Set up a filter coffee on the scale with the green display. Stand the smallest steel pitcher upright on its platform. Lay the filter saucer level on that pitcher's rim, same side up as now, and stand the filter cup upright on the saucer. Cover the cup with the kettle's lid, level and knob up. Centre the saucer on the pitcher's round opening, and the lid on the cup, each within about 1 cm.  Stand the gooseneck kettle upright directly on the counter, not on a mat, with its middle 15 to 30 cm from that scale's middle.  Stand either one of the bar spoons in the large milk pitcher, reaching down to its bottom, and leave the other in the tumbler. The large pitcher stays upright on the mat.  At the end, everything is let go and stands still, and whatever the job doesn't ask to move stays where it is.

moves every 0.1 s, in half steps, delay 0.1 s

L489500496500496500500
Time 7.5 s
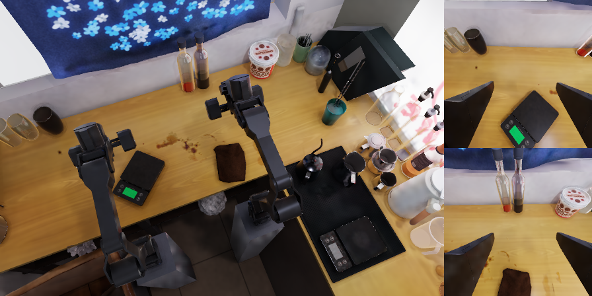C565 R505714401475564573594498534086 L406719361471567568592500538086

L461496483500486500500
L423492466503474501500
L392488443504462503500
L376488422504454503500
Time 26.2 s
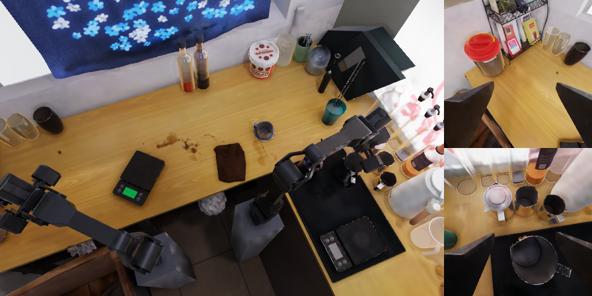C565 R632746363554584506518495402085 L356714314428562530539501592086

R520498481502508499500
R505500497
hold
hold
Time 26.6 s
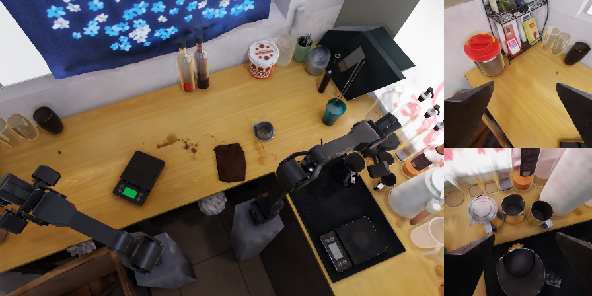C565 R636746359555584503512496401085 L356714314428562530539501592086

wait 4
R518518482499510498500
R558558436502528495500
R582592394503542492500
R566582402502536495500
R527540451501518497500
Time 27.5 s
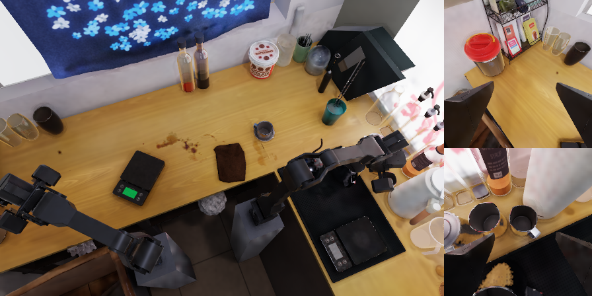C565 R647758346557582493492497400085 L356714314428562530539501592086

R505508491
hold
hold
hold
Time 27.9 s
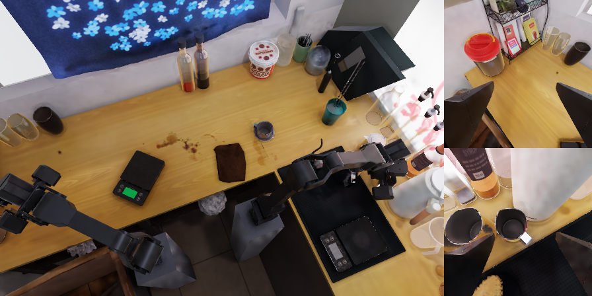C565 R649761343558581491488497401085 L356714314428562530539501592086

hold
R507508497502502499491
R515512495504504498491
R519516493504504500482
R517512494503502501482
R513510496502502499482
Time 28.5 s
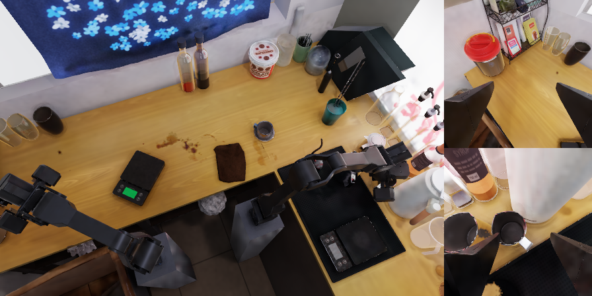C565 R651763341558581491486500401059 L356714314428562530539501592086

R513510496502502499482
R508508498502502499482
R506508499502500499482
R506508499
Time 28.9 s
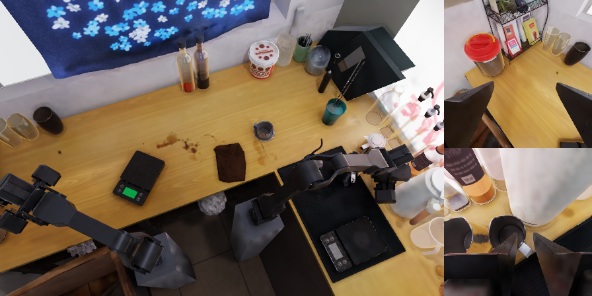C565 R653765341558581491485501401027 L356714314428562530539501592086

R508510498500500500487
R507508501500500500505
R507508501500500500495
R506508499500500500506
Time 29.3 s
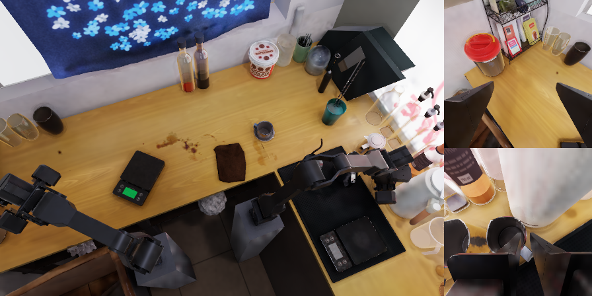C565 R655767341558581492484501401016 L356714314428562530539501592086

R506508499
R508506498
R507506501
R506508499
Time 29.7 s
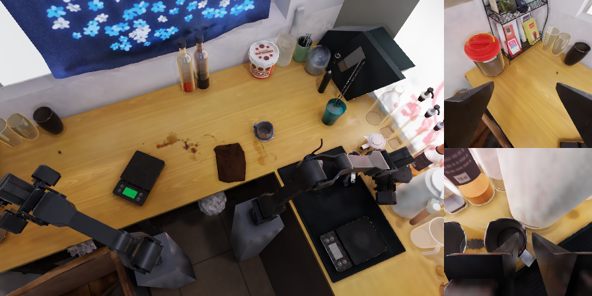C565 R656768340558581492484501401018 L356714314428562530539501592086

R506508499
R506508499
R506506499
R505506502
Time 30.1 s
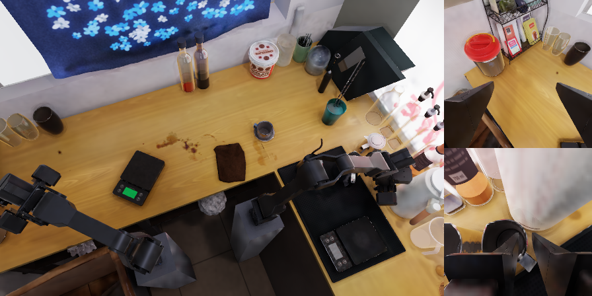C565 R657770340558581492484501401018 L356714314428562530539501592086

R503502501
hold
hold
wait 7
R500500500500500500482
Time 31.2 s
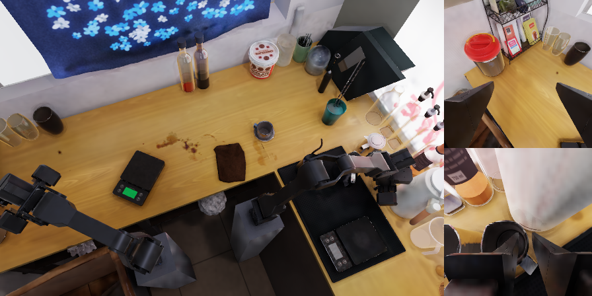C565 R657770340558581492484501401018 L356714314428562530539501592086

R500502500500500500482
R500500500500500500495
hold
hold
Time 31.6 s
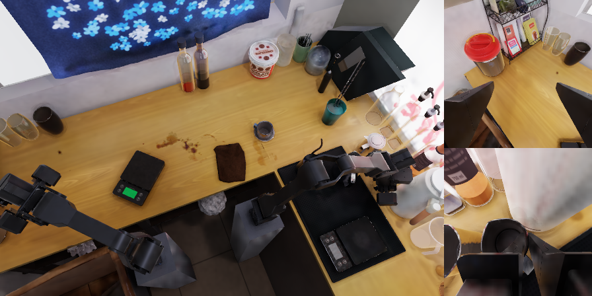C565 R658770340558581492484501401004 L356714314428562530539501592086

hold
R500480500
R500460500
R502436499
R502424499
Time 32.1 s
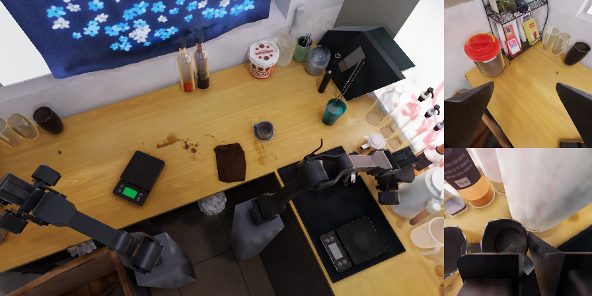C565 R657766340558581492484501401004 L356714314428562530539501592086

R502410499
R500398500
R502398499
R502402499
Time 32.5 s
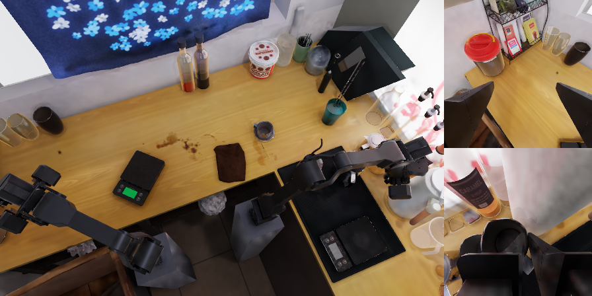C565 R658748340558581492484501401004 L356714314428562530539501592086

R500428500
R500448500
R500474500
R500492500
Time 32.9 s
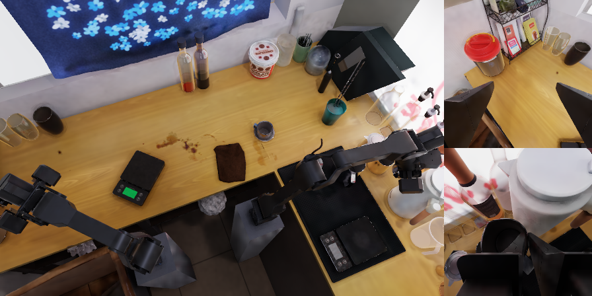C565 R658735341558581492484501401004 L356714314428562530539501592086

hold
hold
hold
hold
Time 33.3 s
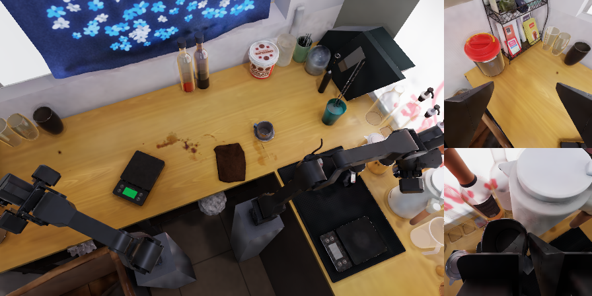C565 R658735341558581492484501401004 L356714314428562530539501592086

R500498504
R496498520500496500497
R492500539500490500497
R485504561500484500497
R477510580500480500497
R468508595500478500497
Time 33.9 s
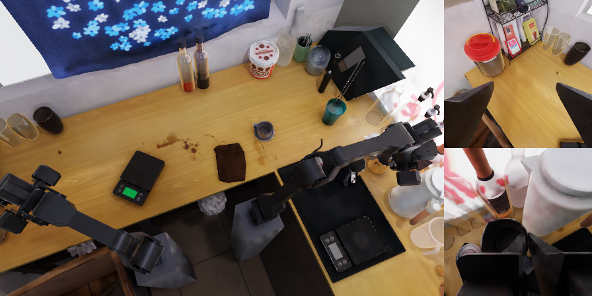C565 R656735350559581496492501400004 L356714314428562530539501592086

R459508613500472500497
R447510625500468500497
R432512635500466500497
R415512641500462500497
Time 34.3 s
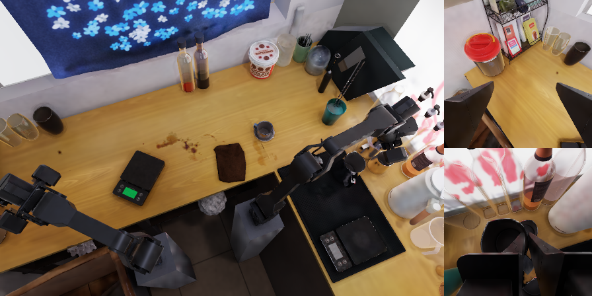C565 R647737373558581508512501401004 L356714314428562530539501592086

R396514648500458500497
R381514649500456500497
R360516648500454500497
R344514640500452500497
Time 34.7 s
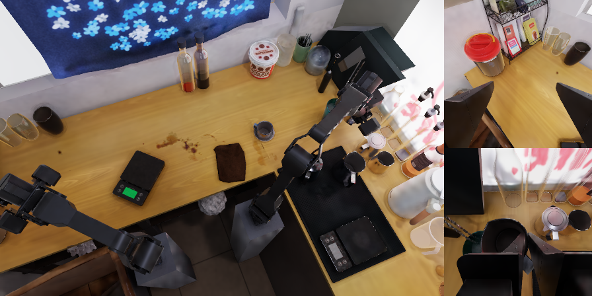C565 R626739403553581525540501408004 L356714314428562530539501592086

R324518632500450500497
R307518616500448500497
R293518600501446502497
R282516581500446500497
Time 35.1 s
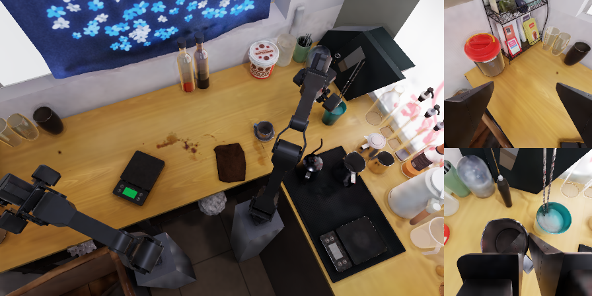C565 R590743428541581542570502428004 L356714314428562530539501592086

R270518563500446500497
R266520540500446500497
R264518517501446502497
R265518492500446500497
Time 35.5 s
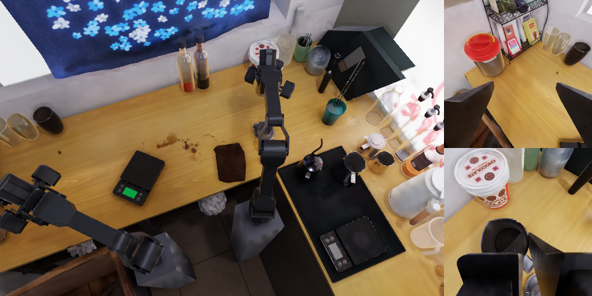C565 R544746439522581554592502460004 L356714314428562530539501592086

R267518469500446500497
R274520447500446500497
R285516429500446500497
R302518414500450500497
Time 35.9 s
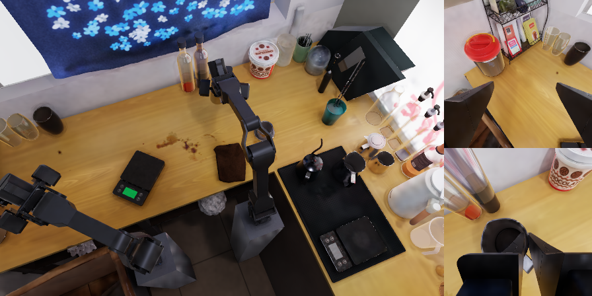C565 R497750432500581559600502497004 L356714314428562530539501592086

R315516398500450500497
R330516389500452500497
R348516380500454500497
R366516376498458501497
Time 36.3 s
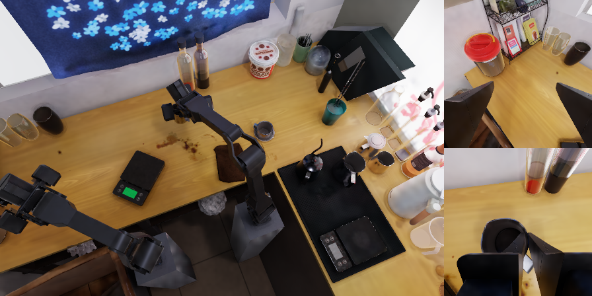C565 R461753412480581556595503530004 L356714314428562530539501592086

R384512376498460501497
R401512379500464500497
R417514385500466500497
R433512395500472500497
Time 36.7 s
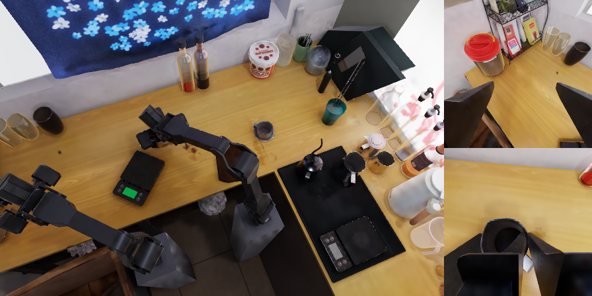C565 R439756387466581548583503555004 L356714314428562530539501592086

R448506407500476500497
R459506420500478500497
R471506436500482500497
R480506454500488500497
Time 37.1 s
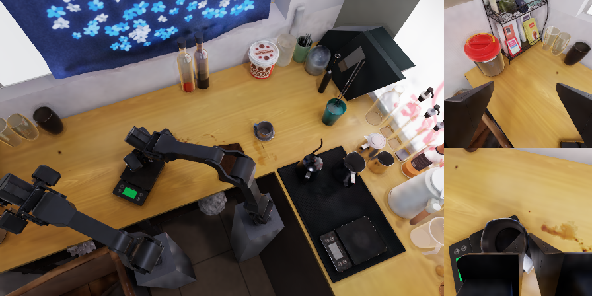C565 R429757370458581541573503568004 L356714314428562530539501592086

R489504472500494500497
R497500488
hold
hold
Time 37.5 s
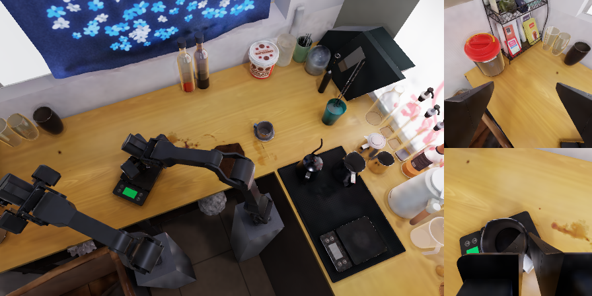C565 R426757365456581539570503571003 L356714314428562530539501592086

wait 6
R500504500
R500510500
R500510500
R500510500
R500508500
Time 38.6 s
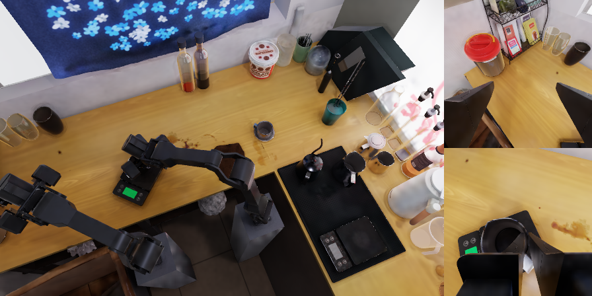C565 R427759365456581539570503571003 L356714314428562530539501592086

R498506501
R500508500
R501512502
R500510500
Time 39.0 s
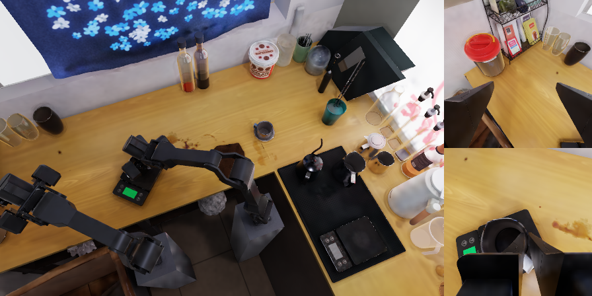C565 R427760365456581539570503571003 L356714314428562530539501592086

R500508500
R498508501
R499510503
R500510500
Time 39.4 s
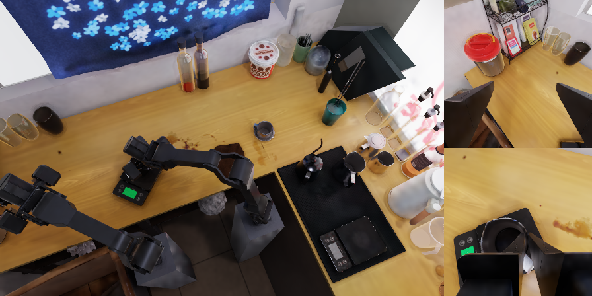C565 R427762365456581540570503571003 L356714314428562530539501592086

R502512499
R501508502
R500508500
R500500500
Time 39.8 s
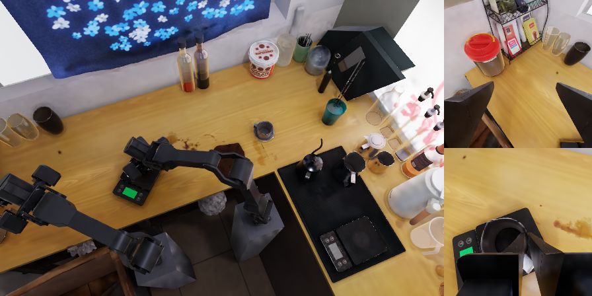C565 R426763365455580540570503571003 L356714314428562530539501592086

R500500500
hold
hold
hold
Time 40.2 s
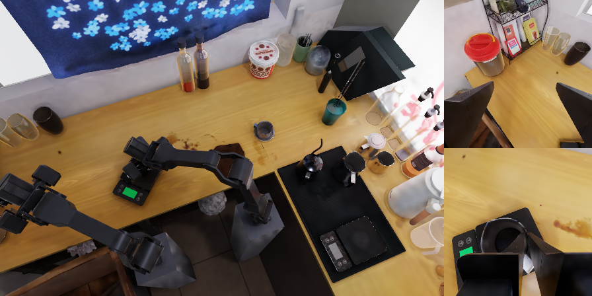C565 R427763365456580540570503571003 L356714314428562530539501592086

R498500501501500502517
R500502500501500502517
R500502500500500500516
hold
hold
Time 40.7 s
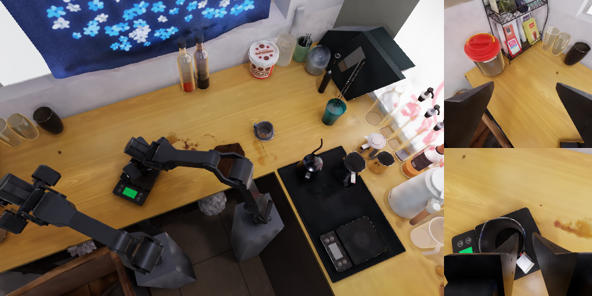C565 R426763365456580540570503571020 L356714314428562530539501592086

hold
hold
R511476490
R523450482
R518436487500500500540
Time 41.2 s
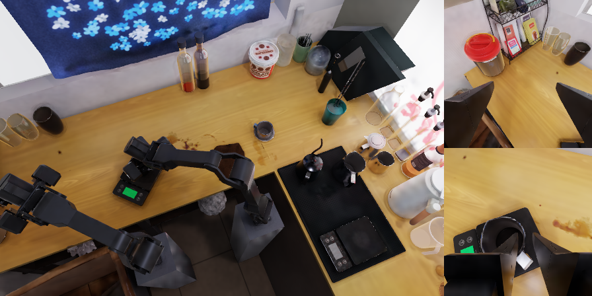C565 R428760364456580540570503571020 L356714314428562530539501592086

R507436497500500500540
R501462502500500500540
R500488500500500500530
R500502500500500500517
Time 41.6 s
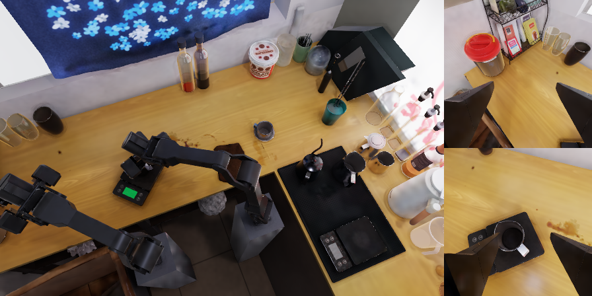C565 R429750363455580540570503571076 L356714314428562530539501592086

hold
hold
hold
hold
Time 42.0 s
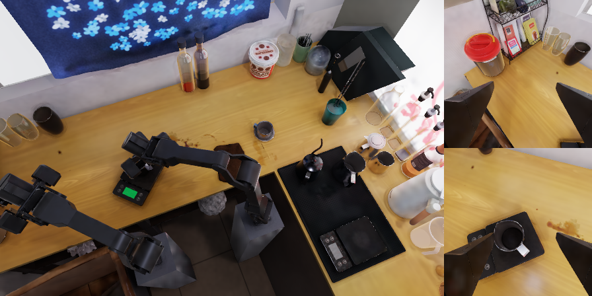C565 R429750363455580540570503571086 L356714314428562530539501592086

R505500506500502500500
R521500525500506500500
R544504550501512497500
R570510571500516496500
R592514584499520494500
R616516593497524495500
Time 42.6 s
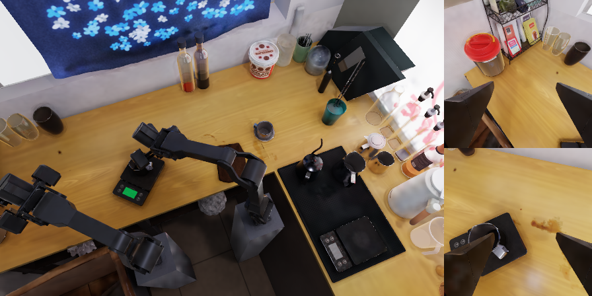C565 R439751374461581543576502565086 L356714314428562530539501592086

R636518592497528495500
R653522586497532495500
R666524577497534493500
R675528559497534493500
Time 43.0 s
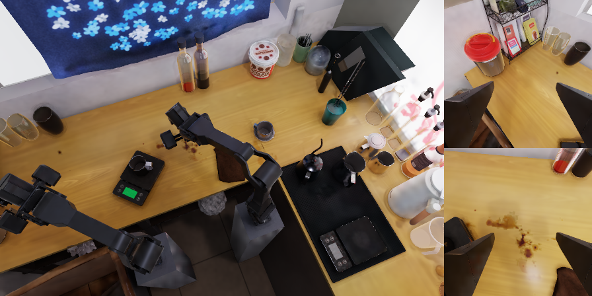C565 R467754391473583549588500547086 L356714314428562530539501592086

R679530540496534495500
R679532520496536495500
R671534504496536495500
R658536488496534495500
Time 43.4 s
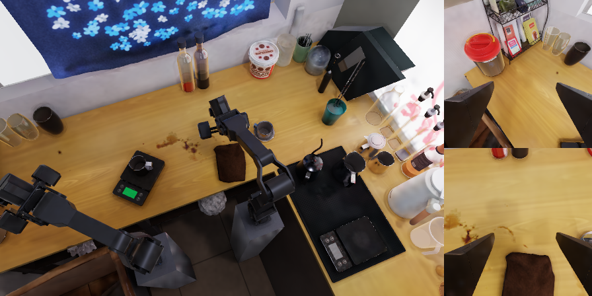C565 R503760398488585551597499524086 L356714314428562530539501592086

R643534475495532498500
R625534464496528500500
R606528462497526499500
R587528460497522499500
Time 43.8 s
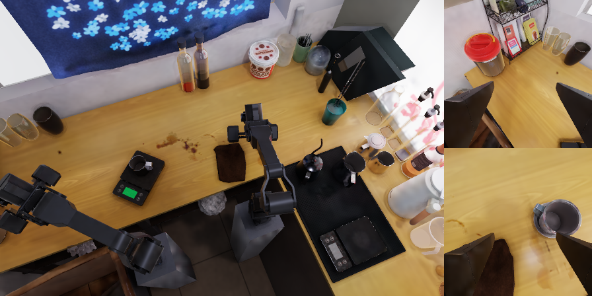C565 R531766393500587549600498503086 L356714314428562530539501592086

R567524463497518499500
R547518473497514499500
R525510483497508499500
R510504493
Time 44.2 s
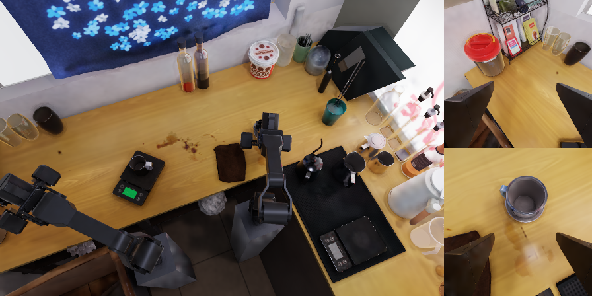C565 R543770386506588548600498491086 L356714314428562530539501592086

R501502497
hold
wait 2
R501504506
R502516519494500501500
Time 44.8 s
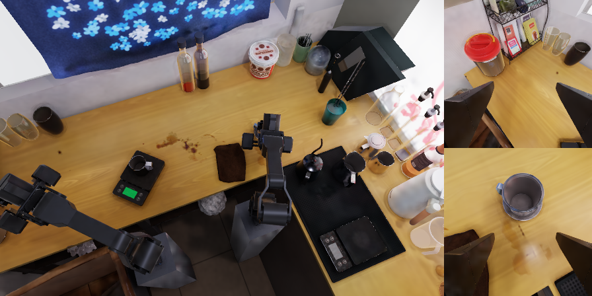C565 R543770386507588547599498490086 L356714314428562530539501592086

R503530534487500502500
R504546545481498502500
R503554547481498502500
R501554539483500502500
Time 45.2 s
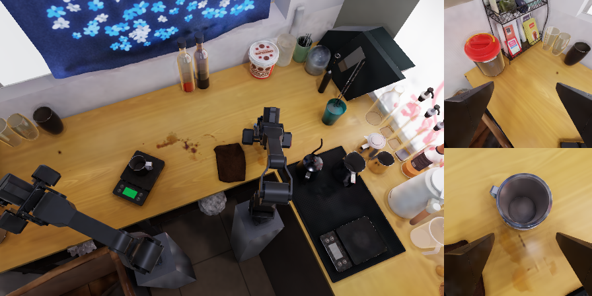C565 R544777393505592539600498491086 L356714314428562530539501592086

R501538524489500501500
R501516511
R501504502
hold
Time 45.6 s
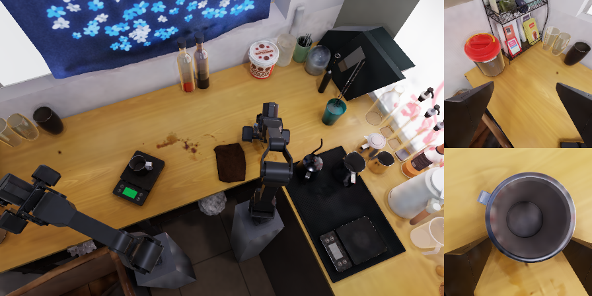C565 R544784397505594533600498491086 L356714314428562530539501592086

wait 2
R501500506
R503502514
R503500516
R502500513
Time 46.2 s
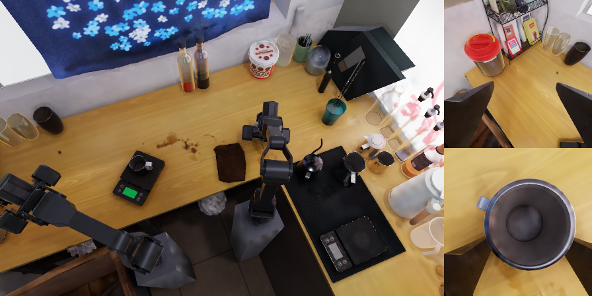C565 R544784399505594533600498491086 L356714314428562530539501592086

R501500506500500500491
R500500500500500500491
R499502498500500500482
R501502497500500500482
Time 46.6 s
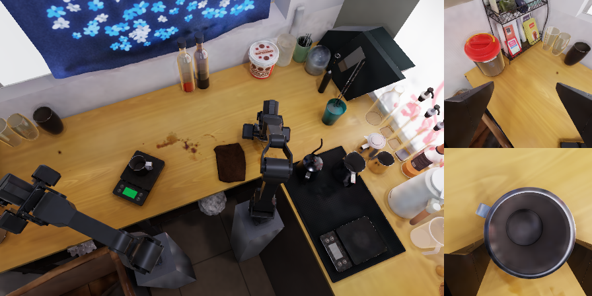C565 R545784400505594533600498491078 L356714314428562530539501592086

R500502500500500500482
R500500500500500500483
R499500498500500500491
R500500500500500500491
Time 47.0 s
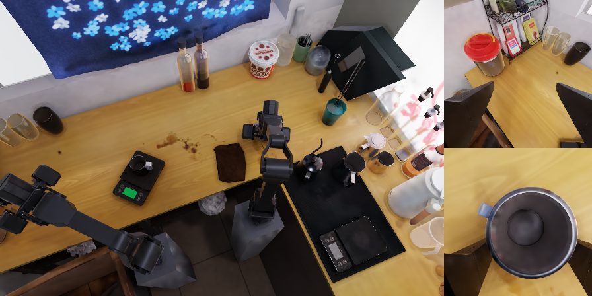C565 R545784400505594533600498491076 L356714314428562530539501592086

R500484500500500500491
R500464500
R501454502
R502454504
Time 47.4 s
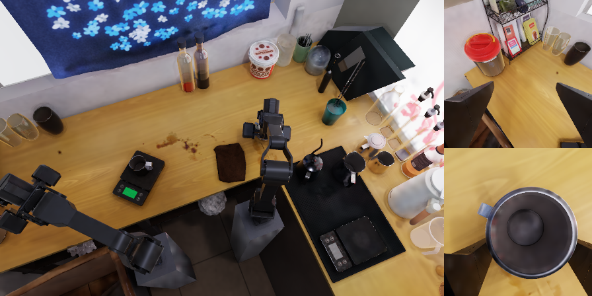C565 R545780399505594533600498491076 L356714314428562530539501592086

R501472502
R501488502
hold
hold
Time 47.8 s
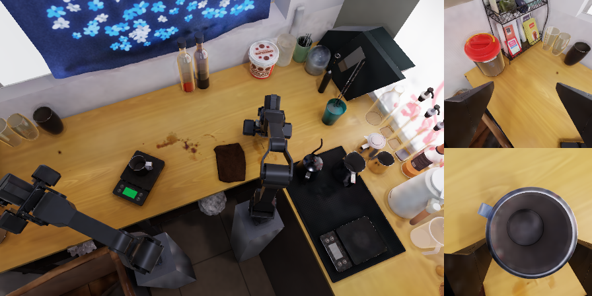C565 R545776400505594533600498491076 L356714314428562530539501592086

R501496502
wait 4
R495498503500498500490
R477494511500492500490
R452488521500484500490
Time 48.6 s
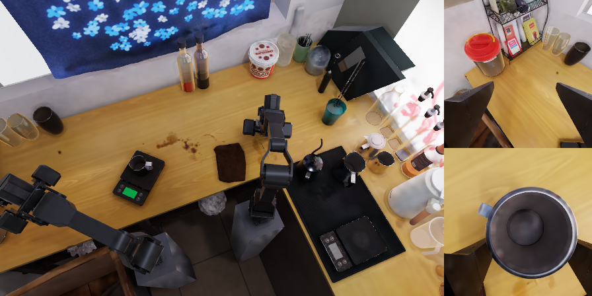C565 R544775400504594533600498492076 L356714314428562530539501592086

R426484527500476500490
R405478528500470500490
R380476527498464501490
R359470522500458500490
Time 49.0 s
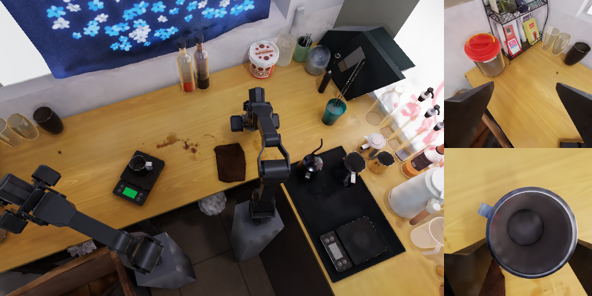C565 R528771406498594534600498510076 L356714314428562530539501592086

R340468509500452500490
R326468493500450500490
R316468474500450500490
R308466453500446500490
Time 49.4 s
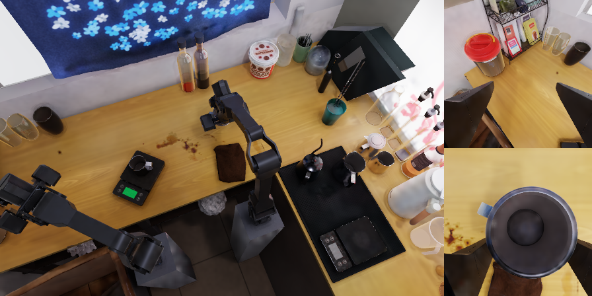C565 R496765407488594531591498541076 L356714314428562530539501592086

R313466431500446500490
R319470410499448498490
R333472394500450500490
R350474384500452500490
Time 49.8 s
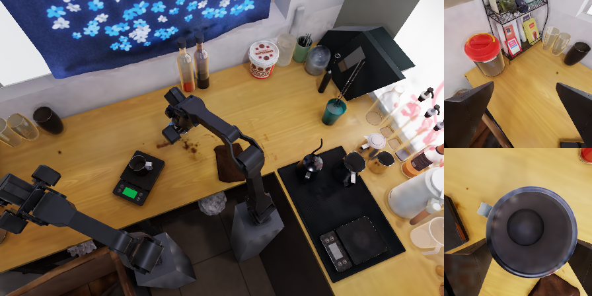C565 R459759392478594524570498572075 L356714314428562530539501592086

R371476380500456500490
R390478382500460500490
R413484389500466500490
R435490407500472500490
